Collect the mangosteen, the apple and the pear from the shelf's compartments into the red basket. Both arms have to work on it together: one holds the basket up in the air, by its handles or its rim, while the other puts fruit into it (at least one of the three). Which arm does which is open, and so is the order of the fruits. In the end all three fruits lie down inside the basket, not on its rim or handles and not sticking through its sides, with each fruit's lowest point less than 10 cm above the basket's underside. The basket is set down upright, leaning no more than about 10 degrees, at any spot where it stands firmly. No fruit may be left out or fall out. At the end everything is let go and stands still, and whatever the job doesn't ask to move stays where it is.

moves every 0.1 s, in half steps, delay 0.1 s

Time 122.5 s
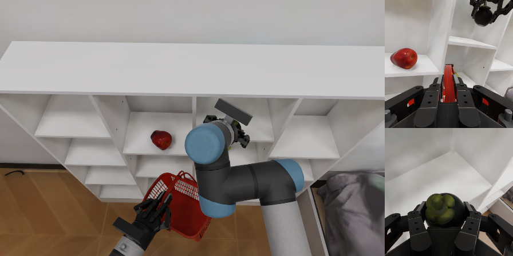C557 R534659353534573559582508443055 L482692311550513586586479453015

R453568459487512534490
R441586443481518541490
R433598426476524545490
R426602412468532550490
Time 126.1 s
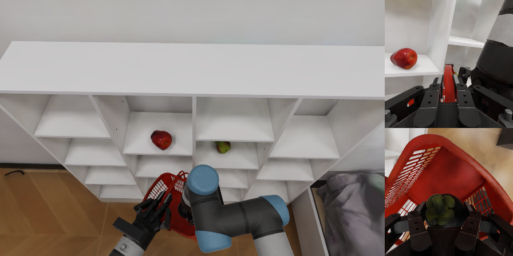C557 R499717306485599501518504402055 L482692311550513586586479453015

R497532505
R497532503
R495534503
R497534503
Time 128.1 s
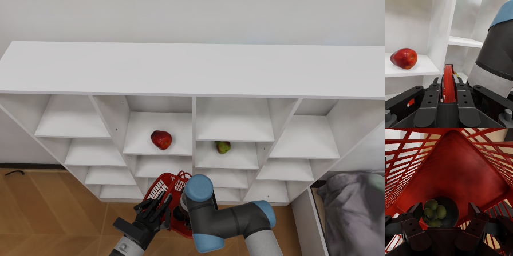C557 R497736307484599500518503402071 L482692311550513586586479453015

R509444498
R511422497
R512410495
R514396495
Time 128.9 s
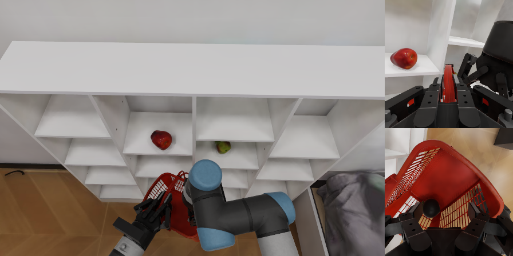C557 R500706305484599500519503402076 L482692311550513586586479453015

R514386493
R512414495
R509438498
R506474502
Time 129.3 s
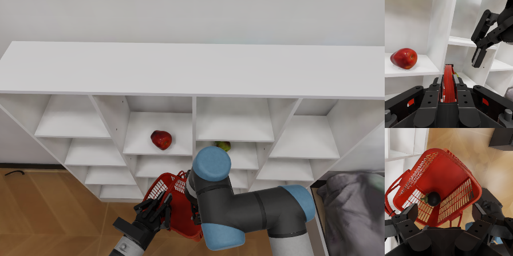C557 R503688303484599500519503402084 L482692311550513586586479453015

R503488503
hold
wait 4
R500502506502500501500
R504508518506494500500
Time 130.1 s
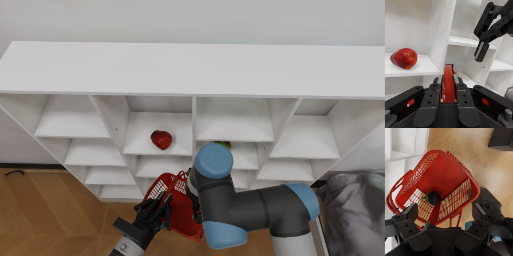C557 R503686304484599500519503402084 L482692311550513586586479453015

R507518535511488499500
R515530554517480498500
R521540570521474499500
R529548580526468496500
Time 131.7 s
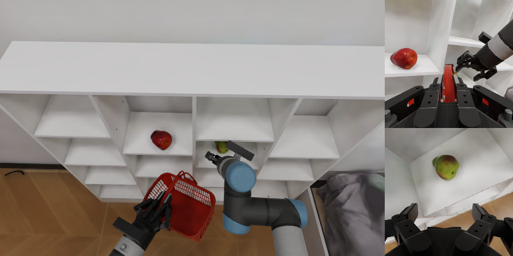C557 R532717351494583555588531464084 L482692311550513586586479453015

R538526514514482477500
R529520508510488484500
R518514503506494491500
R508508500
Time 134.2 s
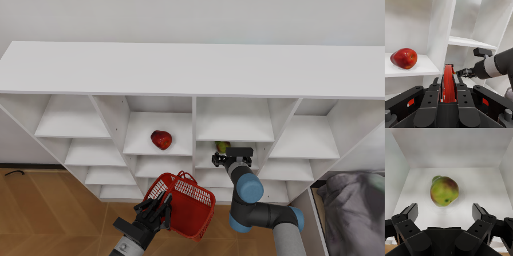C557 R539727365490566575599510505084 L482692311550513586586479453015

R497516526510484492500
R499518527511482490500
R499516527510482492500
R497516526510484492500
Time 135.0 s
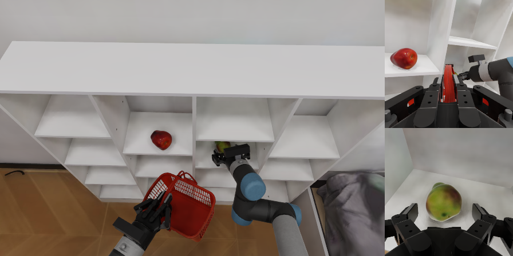C557 R539732374482558580597499523084 L482692311550513586586479453015

R491516525
R491516527
R491516527
R492514523499500502460
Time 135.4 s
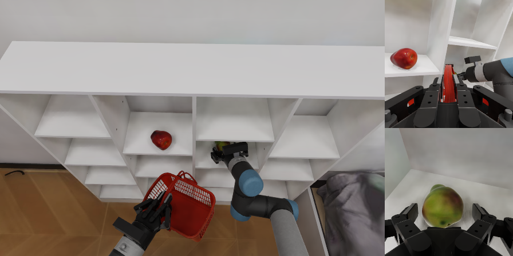C557 R538735379482558579597499523084 L482692311550513586586479453015

R493510517500500500460
R495504511500500500460
R497502505500500500460
R497500503500500500460
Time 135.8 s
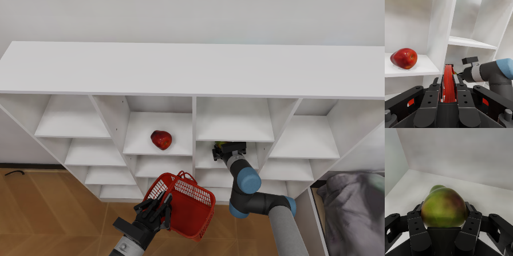C557 R537737381482558579597499523053 L482692311550513586586479453015

R497500503500500500460
R499494496500500500460
R499488487499498502460
R504472468499500502490
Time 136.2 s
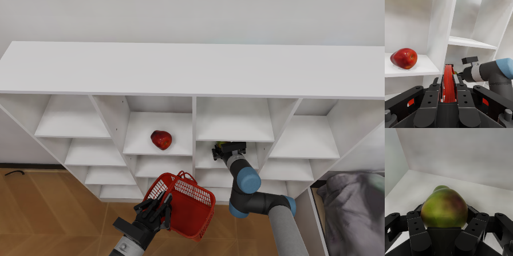C557 R537736381482558579597499523051 L482692311550513586586479453015

R510462455
R512454445495508505490
R513454443488514507490
R511454443482522512490
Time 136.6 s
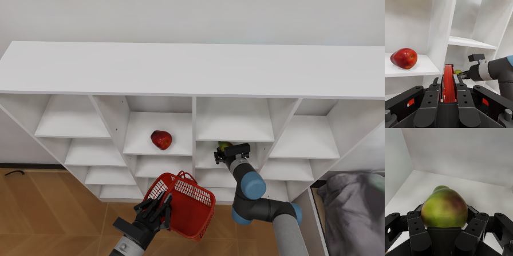C557 R539730373482559578598502521051 L482692311550513586586479453015

R511456443480526513490
R508458444478528515490
R508456444478528515490
R508456446479526515490
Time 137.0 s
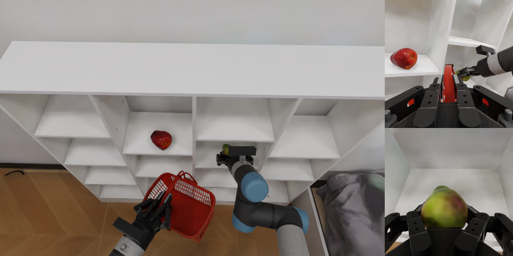C557 R541723363489569572599512503051 L482692311550513586586479453015

R507458448481524516490
R506466462485518510490
R505472472490514508490
R501484488495506503490
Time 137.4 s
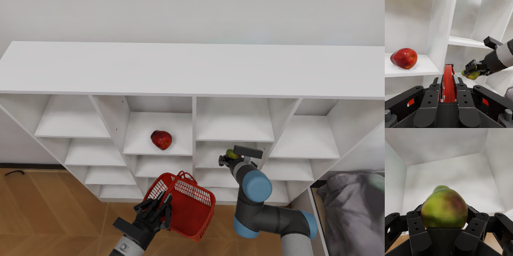C557 R543717354493576565597520488051 L482692311550513586586479453015

R500490494
R500494500
R500494500
R500496500
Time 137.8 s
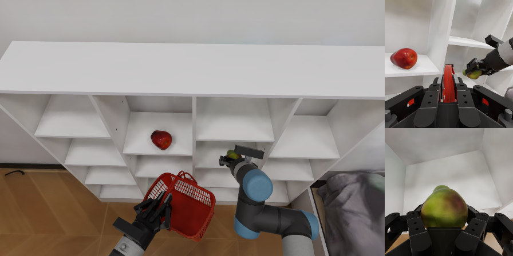C557 R543716353493577563597520486051 L482692311550513586586479453015

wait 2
R496498499
R490494497497504505490
R479490492491510512490
R470486488485516519490
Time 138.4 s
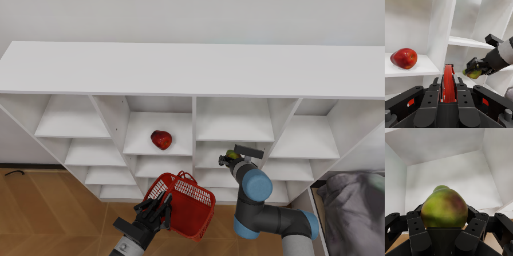C557 R542715353493578563596522484051 L482692311550513586586479453015

R459482481481518524490
R451476473476522527490
R443470464473526530490
R439464457469532531490
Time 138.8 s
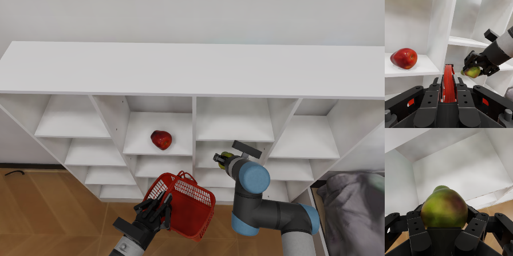C557 R534712349488584553589533469051 L482692311550513586586479453015

R435460448465536532490
R434456437461538531490
R434454427459538529490
R436452419460540525490
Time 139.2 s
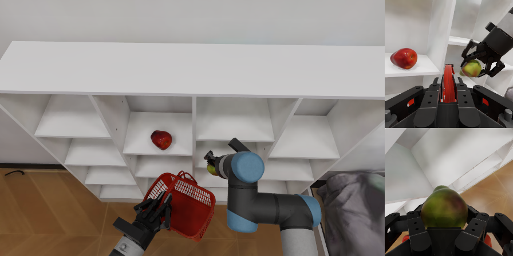C557 R523705339481591537571539442051 L482692311550513586586479453015

R438450413459542520490
R443448411461542516490
R450448408461538515490
R456452410464536511490
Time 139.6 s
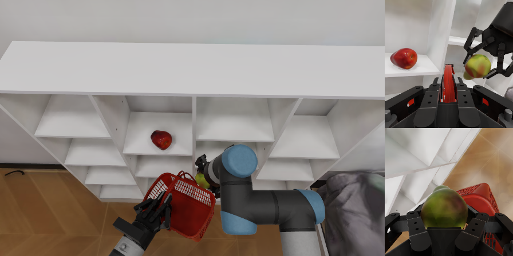C557 R512696323476595518548528417051 L482692311550513586586479453015

R460454415465532507490
R468460423470530504490
R476466436477524502490
R482476452483518502490
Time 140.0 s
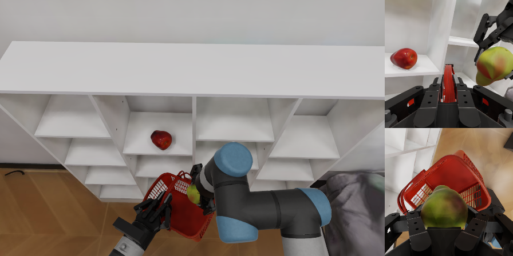C557 R506688308474596503529511405051 L482692311550513586586479453015

R487484470489510501490
R495494486494504500490
hold
hold
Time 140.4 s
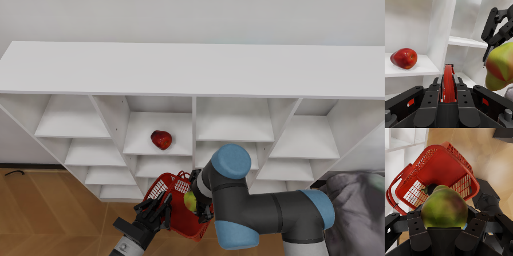C557 R504685303473596499523505403051 L482692311550513586586479453015

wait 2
R498506501
R497512503
R495522505
R493530504501500498490
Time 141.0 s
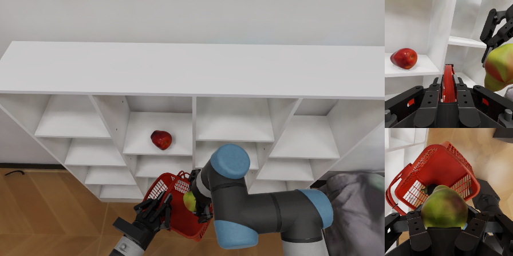C557 R504686303473596499523505403051 L482692311550513586586479453015

R491536504
R493532502
R495532503
R495532503
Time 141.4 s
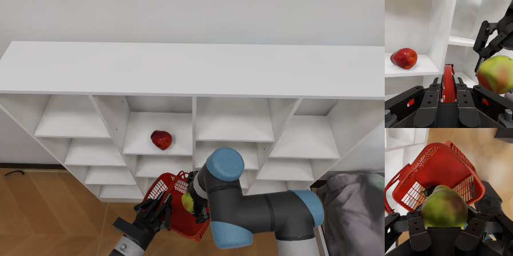C557 R502691304474597499523505403051 L482692311550513586586479453015

R493534502
R494530500
R494530500
R496532501
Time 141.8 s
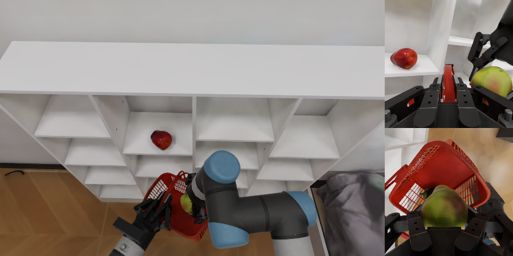C557 R501697305474597499523505403051 L482692311550513586586479453015

R496534501
R496532501
R494530500
R494530500
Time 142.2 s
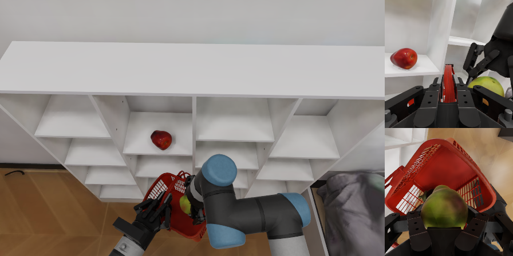C557 R500702305474597499523505403051 L482692311550513586586479453015

R496532501
R495534503
R495534503
R493534502
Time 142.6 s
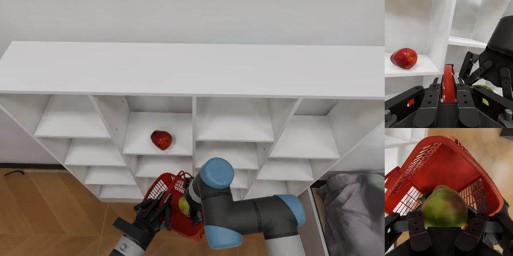C557 R499707306474597499523505403051 L482692311550513586586479453015

R496534501
R495536503
R495536503
R493536502
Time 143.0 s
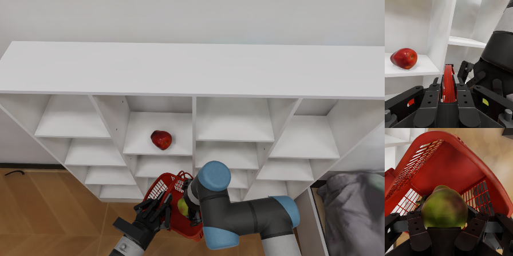C557 R498713306474597499523505403051 L482692311550513586586479453015

R496536501
R495536503
R495534503
R493534502
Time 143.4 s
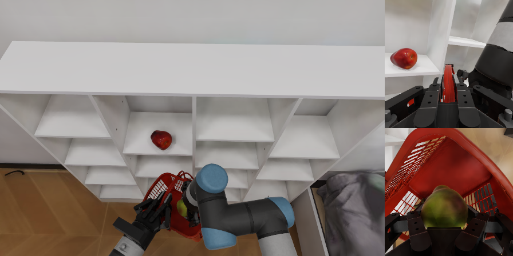C557 R497718307474597499523505403051 L482692311550513586586479453015

R496536501
R496536501
R495536503
R493536502
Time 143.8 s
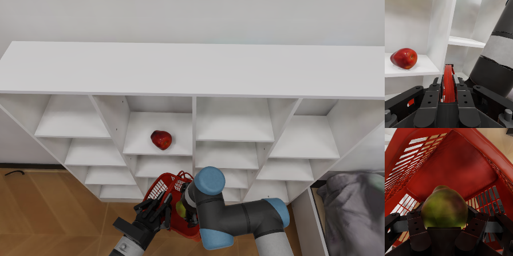C557 R496723307474597499523505403051 L482692311550513586586479453015

R493536502
R496536501
R498530501501500498525
R498526499501500498525
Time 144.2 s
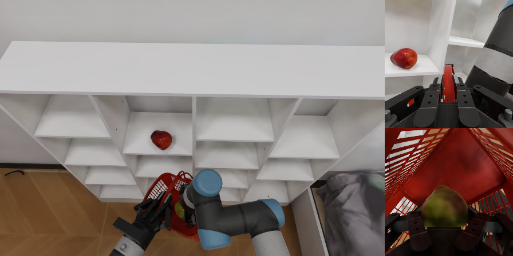C557 R495729308474597499523505403051 L482692311550513586586479453015

R498516499498500499525
R499510498498500499520
R500506500498500499508
R500504500
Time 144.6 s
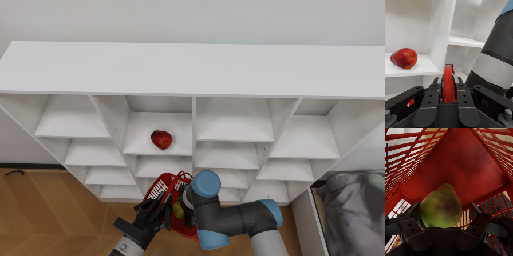C557 R494731308474597499523505403076 L482692311550513586586479453015

R502496499
R505488497
R507468496
R511454497
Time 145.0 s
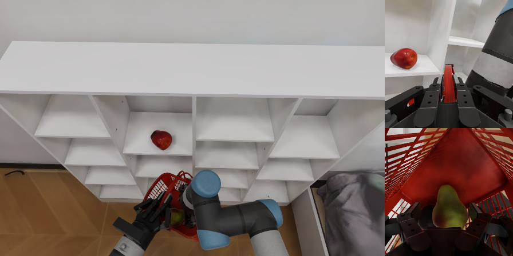C557 R495730307475597499523505403075 L482692311550513586586479453015

R514432495
R516422494
R519410492
R521406491
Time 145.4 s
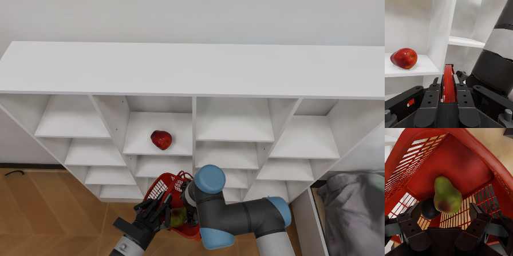C557 R497718306475597498523504403075 L482692311550513586586479453015

R521400491502502501506
R519398491502502501506
R519400491500500500510
R519402491
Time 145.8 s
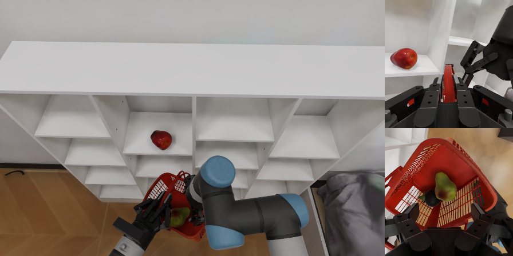C557 R500701305475597499522505403081 L482692311550513586586479453015

R516424494
R511446497
R506476500
R504490501
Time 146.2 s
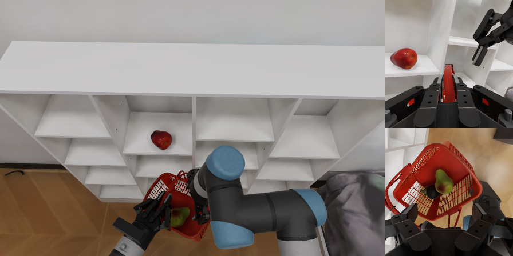C557 R503687303475597499523505403085 L482692311550513586586479453015

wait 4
R499500504502498501500
R496500514504490499500
R490498529511478499500
R484496545514464495500
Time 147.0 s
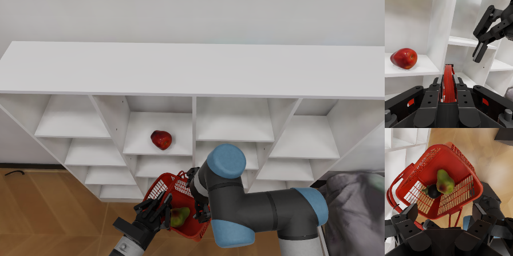C557 R503687305475597500526506404085 L482692311550513586586479453015

R476496558519454492500
R469496570521446491500
R463496577525440490500
R457496584525434490500
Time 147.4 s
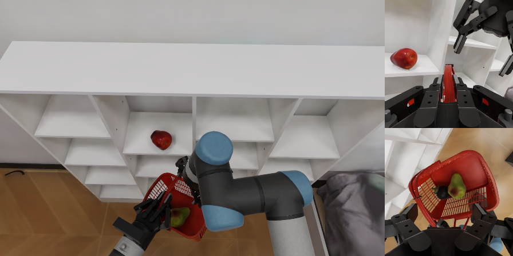C557 R498686316478598504553515417085 L482692311550513586586479453015

R452500587526432486500
R446502589526430486500
R442504586527430484500
R439506581524432486500
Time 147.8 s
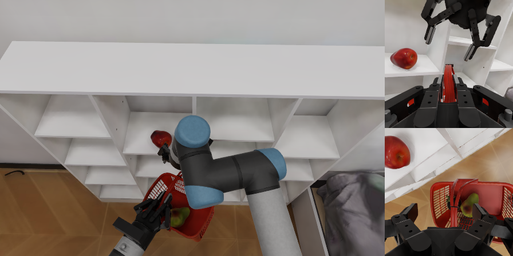C557 R490686332483598512584521450085 L482692311550513586586479453015

R439508575524436486500
R440508569522442485500
R447508559520448487500
R454508548516458488500
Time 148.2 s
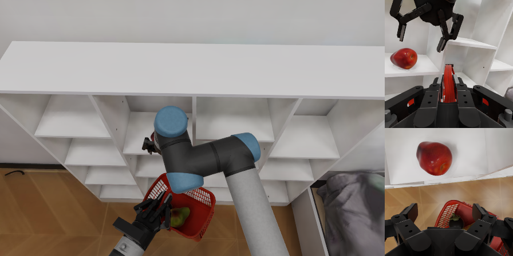C557 R479687345485597520598517490085 L482692311550513586586479453015

R464508534511468490500
R476504521506482493500
R489502510503492497500
R496500501
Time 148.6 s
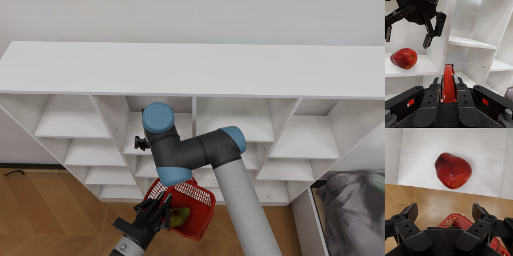C557 R474688351486596524599512509085 L482692311550513586586479453015

hold
hold
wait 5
R501502504502494499500
R501506511504488499500
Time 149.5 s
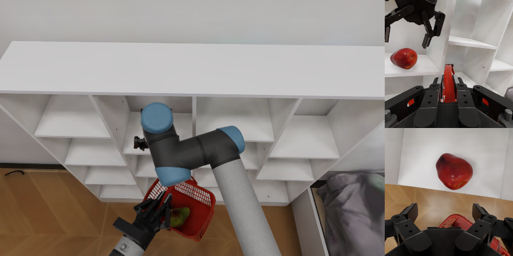C557 R473688351486596524599511510085 L482692311550513586586479453015

R504510518507476496500
R507512522510470494500
R507514527512466493500
R507516529512466493500
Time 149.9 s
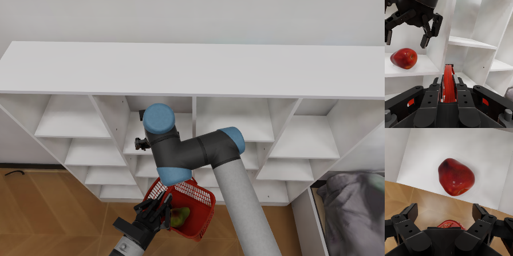C557 R474690354485595527597508525085 L482692311550513586586479453015

R507516527512466495500
R505516526512466495500
R507518527512466495500
R505514526512466493500
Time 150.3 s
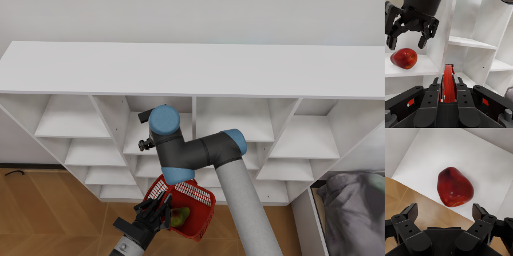C557 R474693359483594531589502546085 L482692311550513586586479453015

R507516527512466493500
R505518528512466493500
R505520526510468494500
R505522526510470494500
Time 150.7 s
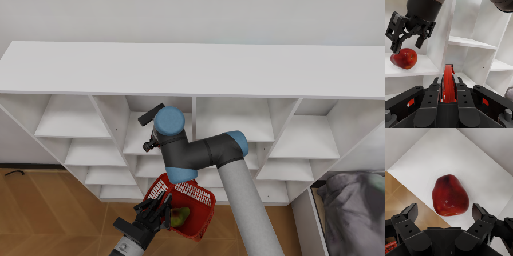C557 R475695364480592534577493564085 L482692311550513586586479453015

R503526521505482497500
R497530518502492499500
R494532515
R495532513
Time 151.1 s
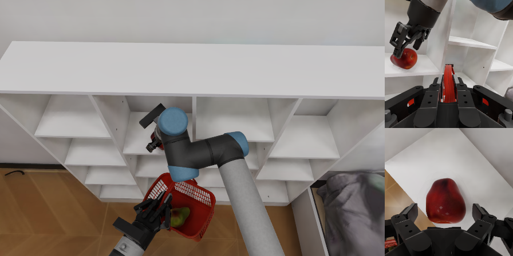C557 R475699367478591535570489571085 L482692311550513586586479453015

R495534513
R495532513
R495528511500500500460
R496524507500500500460
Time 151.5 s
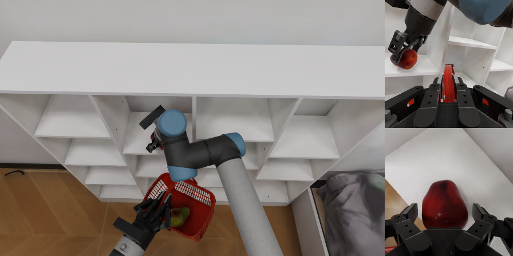C557 R474704369478591536570489571085 L482692311550513586586479453015

R497516503498500499460
R498510501498500499460
R499506502498500499460
R499506502500500500460
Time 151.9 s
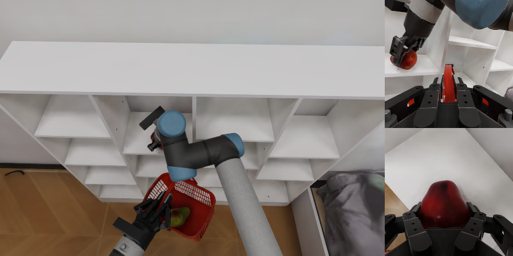C557 R474705370478591535569489571064 L482692311550513586586479453015

R503494497500500500460
R504484493
R509458480498504499490
R514438471498508501490
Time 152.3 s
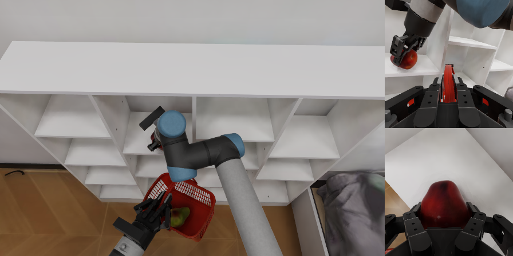C557 R474704369478591535570489571064 L482692311550513586586479453015

R514426454498520501490
R512426447497530503490
R508428438495540503490
R509428436495542505490
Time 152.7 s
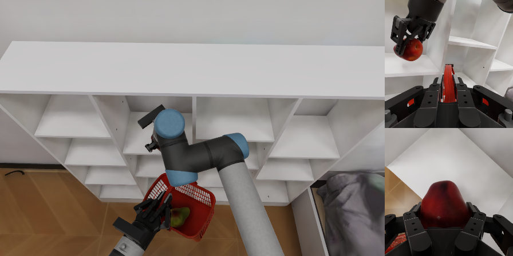C557 R476693361482592535579492561064 L482692311550513586586479453015

R507430434495544505490
R507430434495544505490
R505430433495544505490
R505430433495544503490
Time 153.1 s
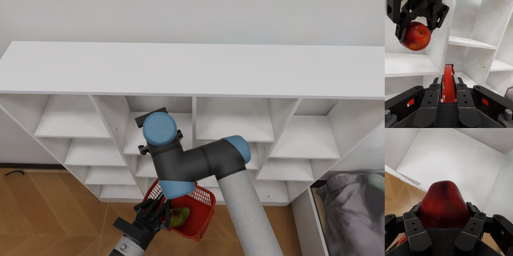C557 R477682349490593535593496537064 L482692311550513586586479453015

R507432436495544503490
R506434437495542503490
R504450452495532503490
R503462466497522503490
